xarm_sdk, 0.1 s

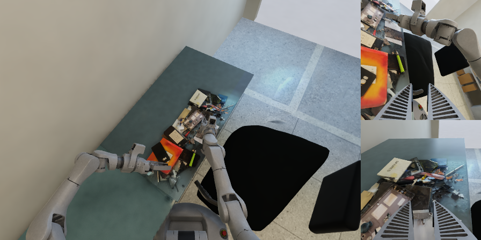R 784 -146 32, 79 -9 -61, -19 -98 -11, 42. L 425 99 185, 10 -83 -55, -53 -52 67, 31. Camera 73 11 1279, 50 2 -87, 1 -100 -1
right.set_servo_cartesian([783.8, -146.1, 32.4, -170.0, -51.8, -18.9])
right.set_gripper_position(299)
left.set_servo_cartesian([424.9, 99.2, 185.3, 129.5, -29.7, -15.0])
left.set_gripper_position(218)

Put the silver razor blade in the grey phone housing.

right.set_servo_cartesian([784.3, -141.9, 30.9, -169.8, -51.8, -18.5])
right.set_gripper_position(306)
left.set_servo_cartesian([424.7, 99.0, 185.1, 129.4, -29.8, -14.9])
left.set_gripper_position(224)
